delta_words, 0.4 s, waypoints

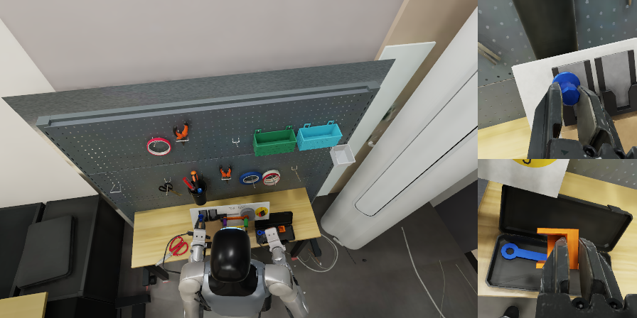R 171 1178 395, 0 47 88, 95 -27 14, 8. L -170 1106 422, 1 8 100, 93 36 -3, 15. Camera 1328, 0 82 57, 100 0 0

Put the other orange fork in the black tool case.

R right 87 down 68 away 22 tipnear 19 cw 22 tipleft 14 close 8 L right 7 away 1 tipaway 1 cw 1 close 15
